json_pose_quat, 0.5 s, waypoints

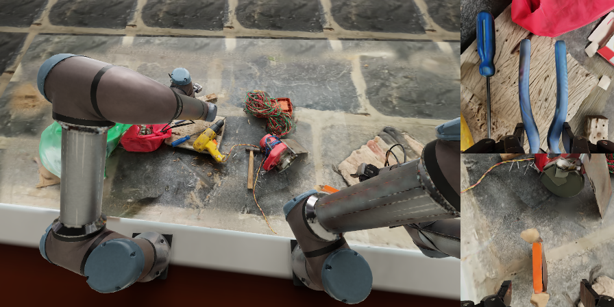R 283 -492 249, 6 16 -98, 92 -39 0, 80. L 692 242 138, 10 6 -99, 86 49 12, 47. Camera 91 -6 1067, 36 2 -93, 4 -100 -1
{"right": {"position": [0.283, -0.492, 0.249], "rotation": [0.049, -0.830, -0.550, -0.072], "gripper": 0.080}, "left": {"position": [0.692, 0.242, 0.138], "rotation": [0.029, 0.502, 0.863, 0.051], "gripper": 0.047}}

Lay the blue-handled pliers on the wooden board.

{"right": {"rotation": [0.050, -0.830, -0.551, -0.072]}, "left": {"position": [0.717, 0.267, 0.055], "rotation": [0.030, 0.516, 0.854, 0.050], "gripper": 0.007}}
